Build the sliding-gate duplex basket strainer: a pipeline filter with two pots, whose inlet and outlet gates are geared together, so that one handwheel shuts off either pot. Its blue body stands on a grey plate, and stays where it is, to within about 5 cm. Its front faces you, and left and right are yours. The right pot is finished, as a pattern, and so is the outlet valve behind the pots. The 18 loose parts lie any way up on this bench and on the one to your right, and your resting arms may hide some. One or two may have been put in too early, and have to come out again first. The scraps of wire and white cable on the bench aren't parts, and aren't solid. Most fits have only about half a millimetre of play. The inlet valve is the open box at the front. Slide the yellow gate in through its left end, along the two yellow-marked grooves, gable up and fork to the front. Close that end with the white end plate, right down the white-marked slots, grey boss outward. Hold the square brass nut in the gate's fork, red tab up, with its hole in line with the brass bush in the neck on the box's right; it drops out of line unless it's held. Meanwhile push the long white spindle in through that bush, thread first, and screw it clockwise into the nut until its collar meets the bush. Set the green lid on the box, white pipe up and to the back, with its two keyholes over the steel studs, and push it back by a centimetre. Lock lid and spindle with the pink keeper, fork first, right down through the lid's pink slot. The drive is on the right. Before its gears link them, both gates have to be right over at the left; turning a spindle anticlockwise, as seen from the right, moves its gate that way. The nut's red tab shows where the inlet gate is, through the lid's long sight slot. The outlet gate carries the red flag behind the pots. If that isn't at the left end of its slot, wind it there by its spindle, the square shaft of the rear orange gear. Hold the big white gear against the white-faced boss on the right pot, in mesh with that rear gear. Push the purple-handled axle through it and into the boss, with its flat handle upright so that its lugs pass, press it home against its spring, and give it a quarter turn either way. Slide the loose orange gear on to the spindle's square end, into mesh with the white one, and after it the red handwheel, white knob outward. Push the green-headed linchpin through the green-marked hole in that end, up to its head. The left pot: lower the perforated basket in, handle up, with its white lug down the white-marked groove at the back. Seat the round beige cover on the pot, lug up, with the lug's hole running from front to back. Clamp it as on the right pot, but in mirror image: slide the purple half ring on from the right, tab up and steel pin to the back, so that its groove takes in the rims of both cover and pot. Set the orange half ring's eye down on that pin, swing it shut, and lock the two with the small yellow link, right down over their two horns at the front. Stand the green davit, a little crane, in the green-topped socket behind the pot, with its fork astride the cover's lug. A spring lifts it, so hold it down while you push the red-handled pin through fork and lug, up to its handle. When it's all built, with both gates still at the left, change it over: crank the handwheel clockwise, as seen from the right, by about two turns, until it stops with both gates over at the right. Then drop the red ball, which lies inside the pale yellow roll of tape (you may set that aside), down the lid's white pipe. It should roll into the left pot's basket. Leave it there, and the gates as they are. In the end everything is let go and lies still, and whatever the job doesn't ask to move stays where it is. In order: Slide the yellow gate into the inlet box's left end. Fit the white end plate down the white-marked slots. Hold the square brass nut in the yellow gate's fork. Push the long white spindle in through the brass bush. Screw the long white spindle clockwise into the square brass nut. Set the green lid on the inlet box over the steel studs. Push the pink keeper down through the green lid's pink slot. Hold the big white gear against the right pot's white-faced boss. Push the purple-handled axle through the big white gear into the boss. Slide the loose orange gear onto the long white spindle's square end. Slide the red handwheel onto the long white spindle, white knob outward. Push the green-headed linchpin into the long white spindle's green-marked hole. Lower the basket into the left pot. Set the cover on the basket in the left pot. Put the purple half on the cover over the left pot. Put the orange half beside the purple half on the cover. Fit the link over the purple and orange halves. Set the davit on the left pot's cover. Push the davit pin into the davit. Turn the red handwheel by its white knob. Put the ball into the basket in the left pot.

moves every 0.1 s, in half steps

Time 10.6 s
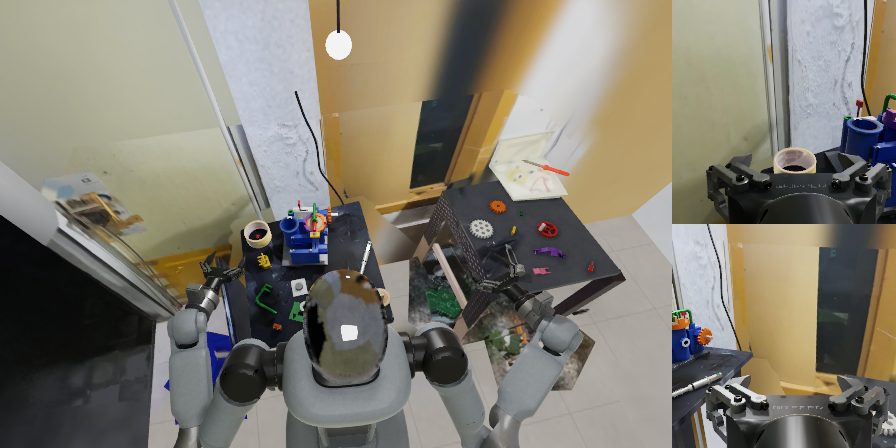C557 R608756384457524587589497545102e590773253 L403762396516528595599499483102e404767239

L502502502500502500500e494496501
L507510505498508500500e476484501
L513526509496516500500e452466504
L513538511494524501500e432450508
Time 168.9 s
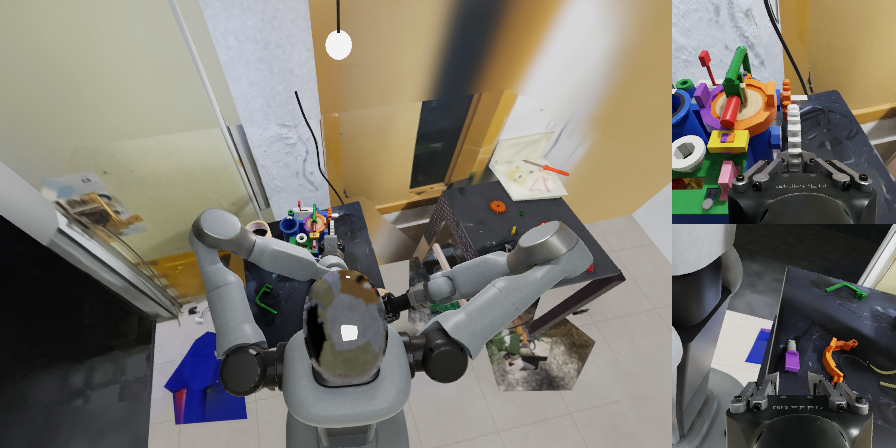C557 R515799351422562494473475593035e619674345 L488786423499563578600501501015e412688370

L488498501
L490500499
L492498501
L494498501
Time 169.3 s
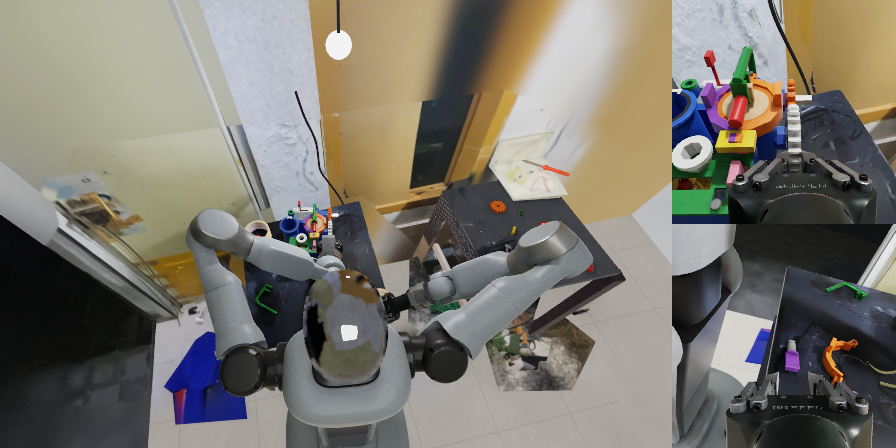C557 R515799351422562494473475593035e619674345 L486786423499563578600501501015e411687369

L494498501
L496500498
hold
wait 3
R488510499485504496500
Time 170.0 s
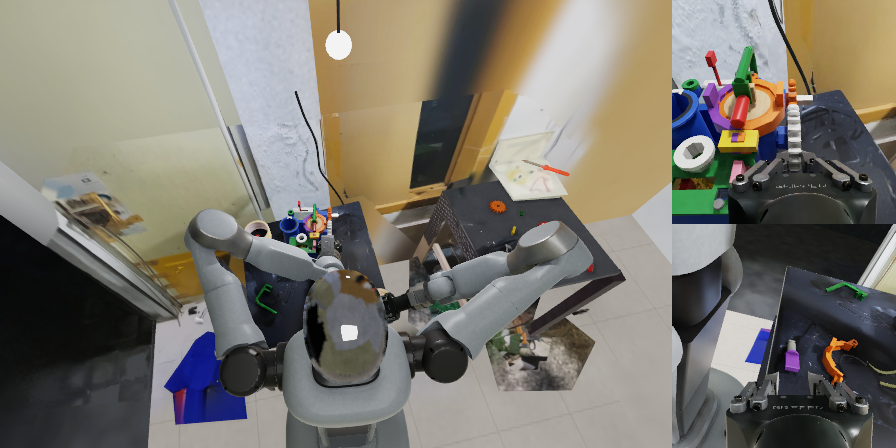C557 R515799351422562493474478594035e618674346 L486786422499563578600501500015e410687369

R478518499473506491500
R473522497469504490500
R473522497469504490500
R471528495483502494500
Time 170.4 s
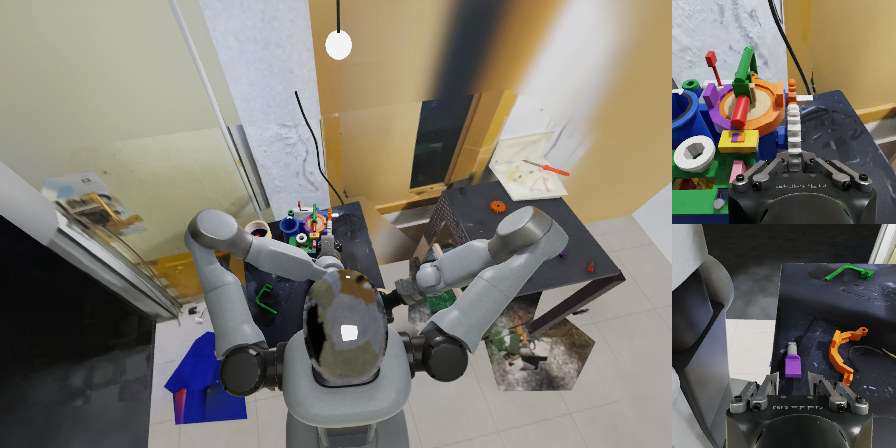C557 R510802351425564484478499598035e610674356 L486786422499563578600501500015e410687369

R469530493
R477522491
R483514494
R492510497
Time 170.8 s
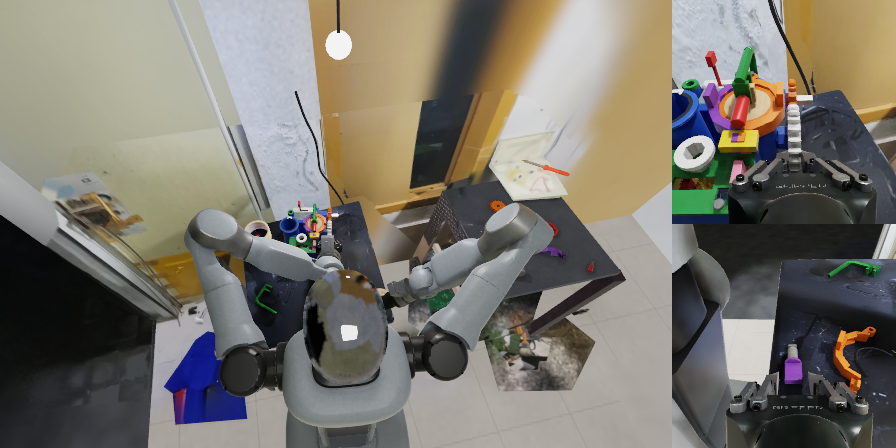C557 R505807350426565482478501597035e606679362 L486786422499563578600501500015e410687369

R496506498
R498504500500500500472
R498502500500500500472
R500502500500500500482
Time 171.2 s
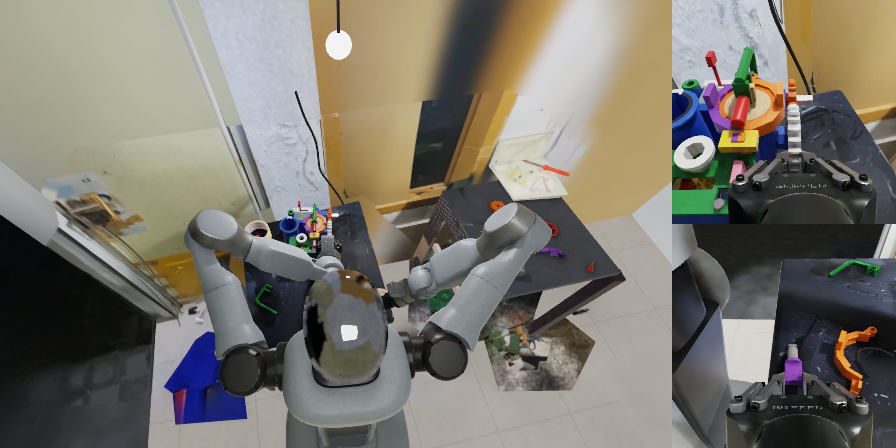C557 R505807350426565482477501597022e606680363 L486786422499563578600501500015e410687369

R500502500500500500487
R500500500500500500487
R500500498500500500487
R500492498
R500484500
R500444498
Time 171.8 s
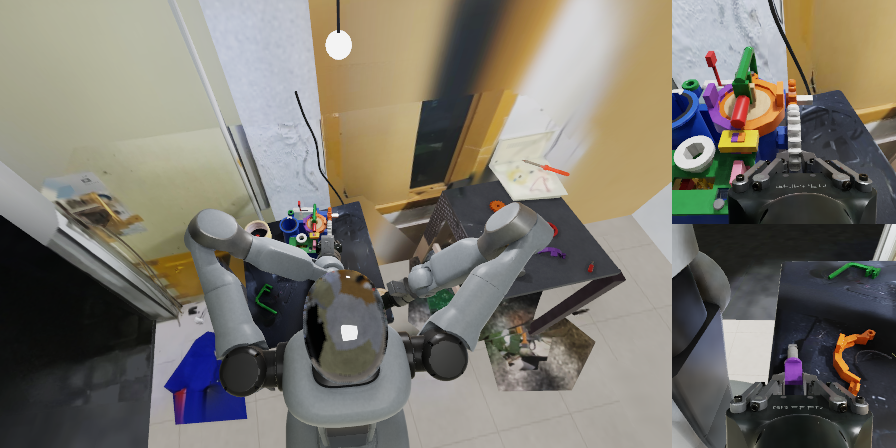C557 R505806350426564482477501597022e606678362 L486786422499563578600501500015e410687369

R500408498
R496390500
R498392500
R498392500
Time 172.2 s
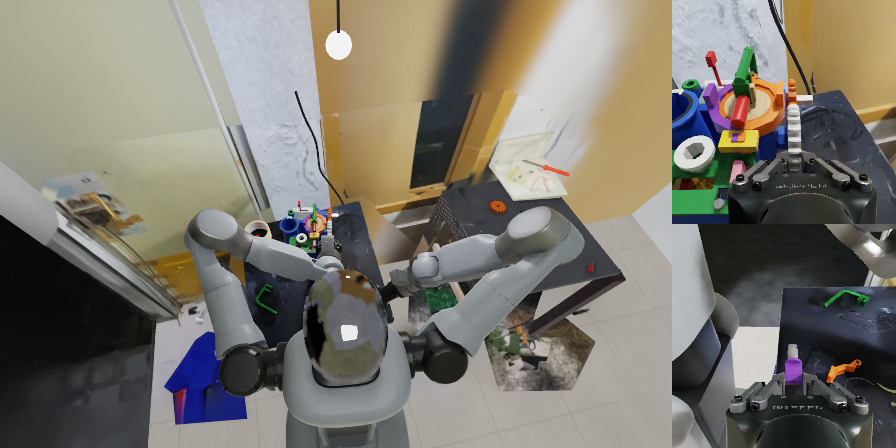C557 R505783350426564482478502597022e609661346 L486786422499563578600501500015e410687369

R498392500
R498436500
R500482502
hold
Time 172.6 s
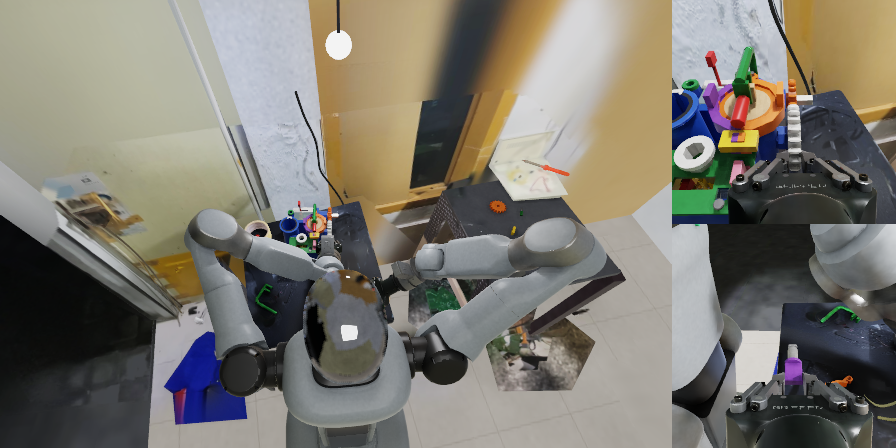C557 R505772350426565482477501597022e610653335 L486786422499563578600501500015e410687369

hold
hold
R500504504502500500490e502502502
R505516522508502497490e499506508
R510530549513506494490e498510518
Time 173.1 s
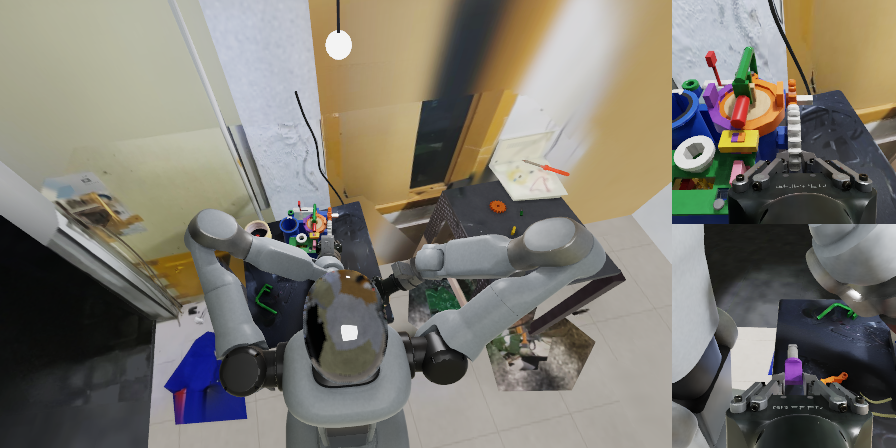C557 R506775353426566486478497598022e610654337 L486786422499563578600501500015e410687369

R515544575519508492490e495516529
R519554598527508491490e492520539
R523560614533508490490e491526545
R525562630537508490490e490532550
